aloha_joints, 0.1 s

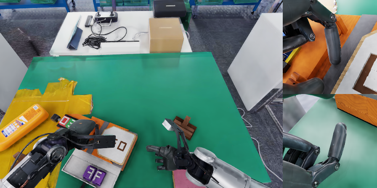R joints -29 -22 62 -81 -76 -27 31, 359 -61 73, 5 99 -10, 15 -11 -98, 29, tips 76 129 62, 55 130 143, 33 95 74, 11 104 76, -11 113 68. L joints -25 15 -36 -81 -44 -32 19, 412 164 64, -5 -15 -99, -91 41 -1, 20, tips 45 -128 83, 5 -129 146, -10 -96 73, -31 -98 75, -50 -97 68. Camera 153 -23 734, 59 -2 -81, -2 -100 1
[-0.435, 0.266, -0.626, -1.406, -0.776, -0.561, 0.330, 0.20, 0.045, -0.128, 0.083, 0.005, -0.129, 0.146, -0.010, -0.096, 0.073, -0.031, -0.098, 0.075, -0.050, -0.097, 0.068, -0.502, -0.391, 1.080, -1.420, -1.331, -0.473, 0.543, 0.28, 0.076, 0.129, 0.062, 0.055, 0.130, 0.143, 0.033, 0.095, 0.074, 0.011, 0.104, 0.076, -0.011, 0.113, 0.068]

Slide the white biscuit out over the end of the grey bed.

[-0.431, 0.263, -0.626, -1.415, -0.776, -0.570, 0.345, 0.19, 0.045, -0.128, 0.083, 0.005, -0.129, 0.146, -0.010, -0.096, 0.073, -0.031, -0.098, 0.075, -0.050, -0.097, 0.068, -0.502, -0.391, 1.080, -1.420, -1.331, -0.473, 0.543, 0.32, 0.076, 0.129, 0.061, 0.055, 0.129, 0.143, 0.033, 0.095, 0.074, 0.011, 0.104, 0.076, -0.011, 0.113, 0.068]
